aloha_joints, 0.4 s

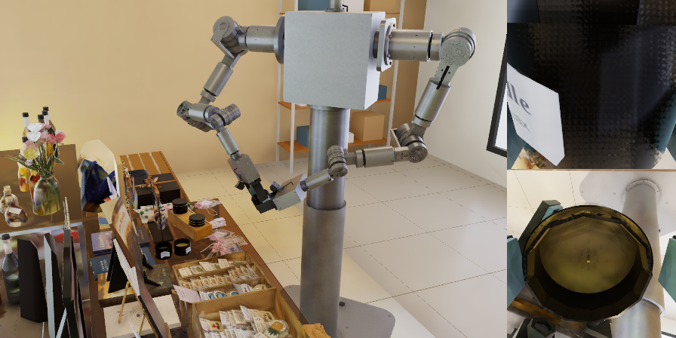R joints 121 -70 22 101 54 -69 -71, 255 -152 285, -11 50 -86, -70 -65 -29, 81. L joints -81 -108 152 -71 -12 28 32, 253 -132 256, 16 -84 -52, -98 -20 1, 63. Torso joints 349. Base. Camera 1574 505 916, -84 -43 -34, -46 89 0
[-1.417, -1.883, 2.652, -1.238, -0.202, 0.483, 0.564, 0.77, 2.111, -1.222, 0.377, 1.769, 0.942, -1.207, -1.244, 0.99, 0.349, 0.000, 0.000, 0.000]

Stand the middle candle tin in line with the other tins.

[-1.417, -1.883, 2.654, -1.239, -0.203, 0.482, 0.566, 0.66, 2.111, -1.221, 0.378, 1.770, 0.941, -1.202, -1.245, 0.67, 0.349, 0.000, 0.000, 0.001]
